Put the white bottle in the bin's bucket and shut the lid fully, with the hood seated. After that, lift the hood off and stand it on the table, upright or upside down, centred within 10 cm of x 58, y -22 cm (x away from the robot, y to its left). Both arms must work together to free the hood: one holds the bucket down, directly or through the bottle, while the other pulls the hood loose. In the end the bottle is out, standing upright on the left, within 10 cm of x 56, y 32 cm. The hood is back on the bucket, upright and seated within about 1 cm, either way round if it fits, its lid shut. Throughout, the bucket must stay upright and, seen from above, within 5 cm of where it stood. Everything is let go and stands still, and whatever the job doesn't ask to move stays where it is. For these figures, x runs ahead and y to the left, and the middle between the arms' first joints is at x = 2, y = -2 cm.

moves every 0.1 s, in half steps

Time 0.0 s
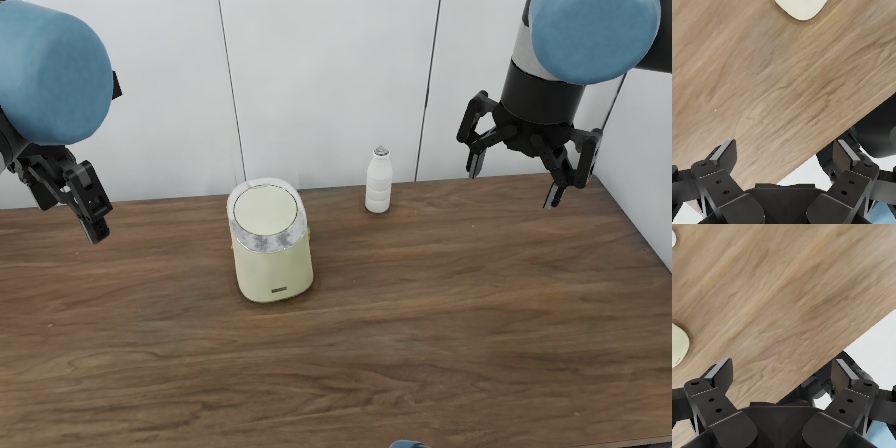C543 R547597371499600501580501440085 L423598360501600501582500442085

R495504512500508502476 L507506511504506496460
R492508523500516504476 L514510519509512493460
R479518554501540510478 L527520539515524485460
R471524576503558514494 L534526549520530480460
R463530595502576518500 L537532556522536476460
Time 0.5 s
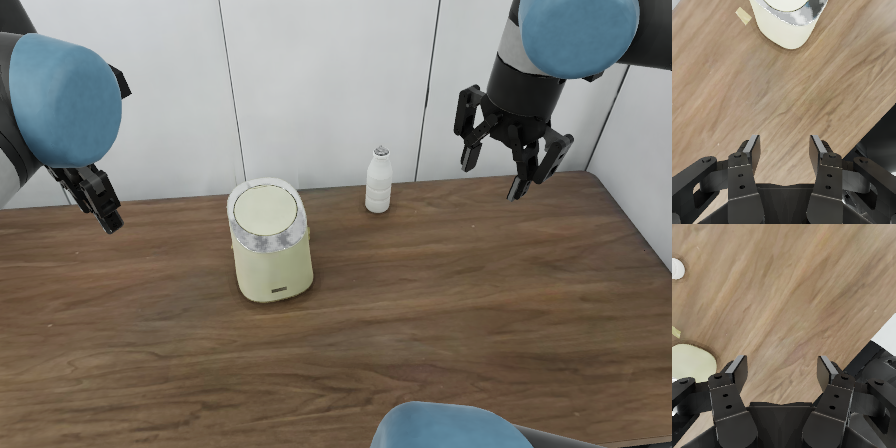C543 R543600382493600504560507420061 L428601368512599511572499430038

R463532597502580520500 L537534554522536476460
R463532597502582520500 L536534551522536476468
R464532593502582520500 L538534552524536476482
R464530589502582520500 L536534551524536476494
R464530587502584520500 L538536552522536478500
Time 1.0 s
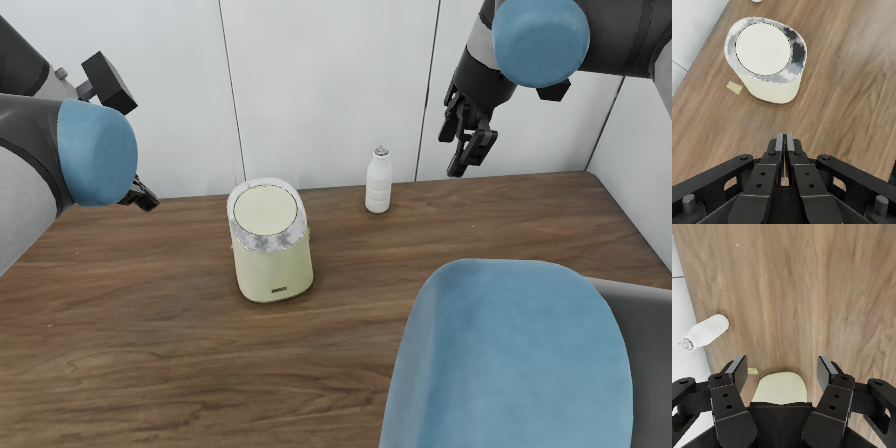C543 R535606404483597515497514401061 L437607381536590523549503413001

R466532587502582520500 L536534551522536478500
R466536587500582522500 L538534552522536476500
R466536587500582522500 L536534551522536476499
R464536589500584522500 L538536552522536476499
R464538593500582520500 L538536552522534478499
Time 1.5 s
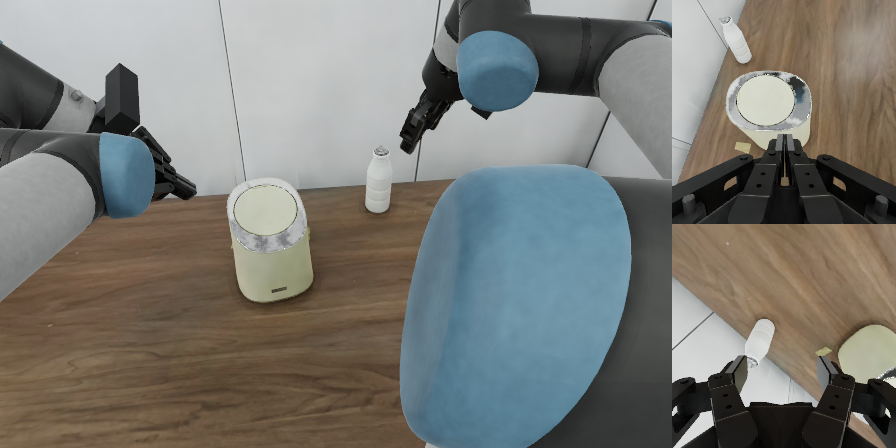C543 R528612423481594528439511421061 L445613393557578526526513404001

R463538595500582520500 L536536551522534478499
R466536589500572518500 L527528539516526483499
R471532580501564516500 L518520526511518487499
R479524556501542510500 L509510511505508494499
R487516537501528506500 L504506504
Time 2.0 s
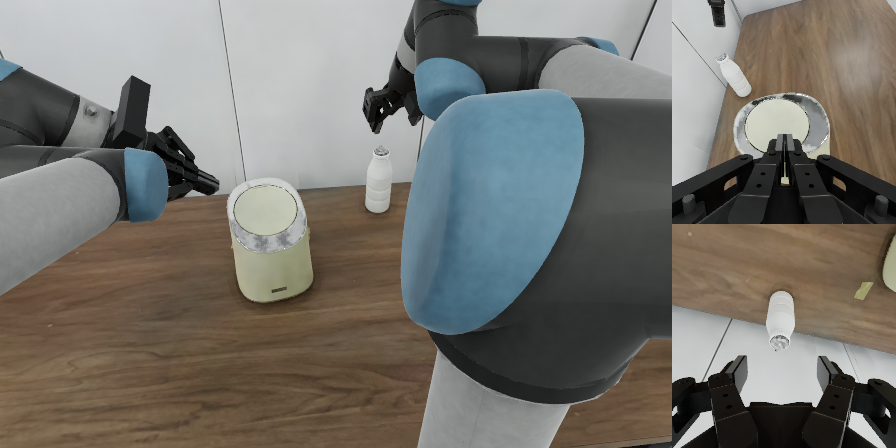C543 R521618443486592538406501465061 L451618401571567523510523403001

R493508515500512502500 L500504498
R497506506 L500504498
L500504498
hold
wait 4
R500516504 L510510499
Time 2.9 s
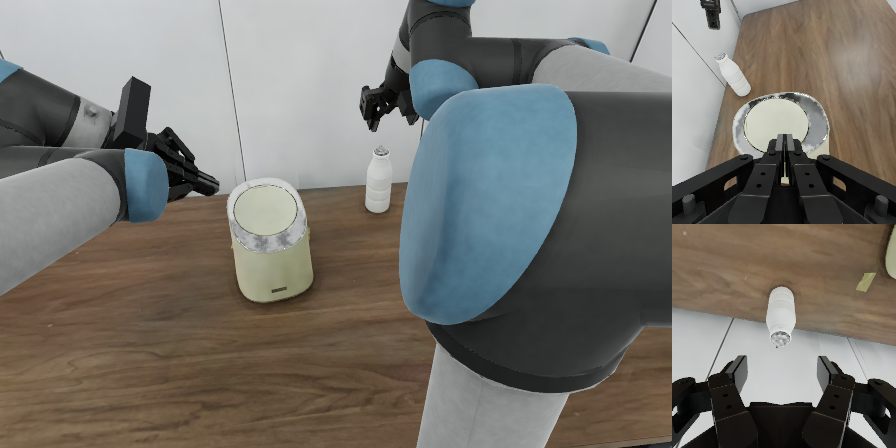C543 R520619445488591539405500470061 L451618401571567523510523403001

R499530510 L522516500
R496554522500502500500 L550534500
R494570528 L568546502
R494572528 L576556501
R494562522500502500500 L570552502
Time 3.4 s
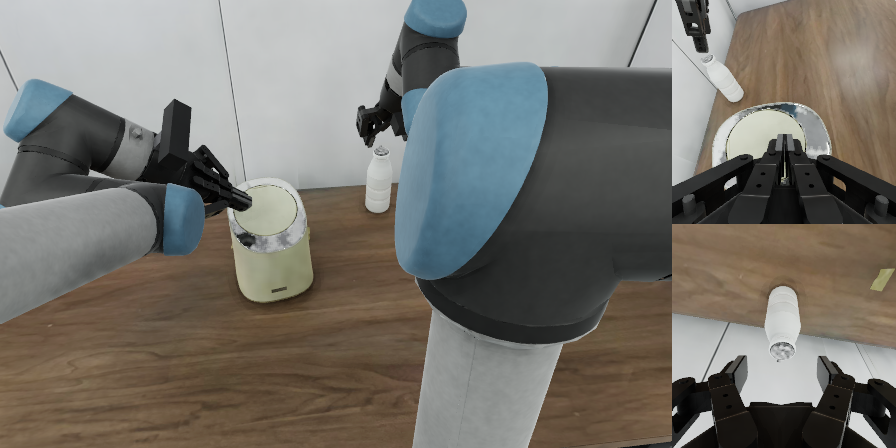C543 R520632450488591539404500471061 L463627401571567523509523403001

R494552520 L552550507
R492552519 L535548513
R494544518 L515538511
R495538514 L507528507
R497522506 L502516502
